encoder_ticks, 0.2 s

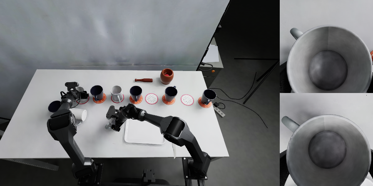R joints 62 127 -97 11 41 -22, 281 156 64, 15 42 -90, 94 -33 0, 99. L joints 22 114 -75 -20 16 29, 493 429 69, 67 2 -74, 3 -100 0, 80. Camera -94 26 952, 55 -2 -84, -4 -100 0
2758,3490,941,2170,2509,1794,99,2299,3350,1198,1817,2234,2384,80

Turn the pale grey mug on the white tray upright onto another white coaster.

2760,3489,939,2178,2495,1791,100,2298,3351,1198,1824,2224,2381,39
